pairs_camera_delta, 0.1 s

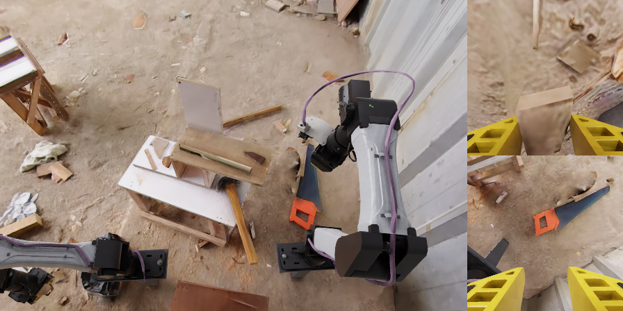R 235 3 731, -8 32 94, 62 -72 30, 35. L -646 451 953, 0 53 85, 43 -76 48, 37. Camera 1132, 0 -53 -85

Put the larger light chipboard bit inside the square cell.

R: grip=-1 | L: position x=+1 y=-4 z=-6 rotation rx=-0.3 ry=+0.3 rz=+0.3 grip=-14
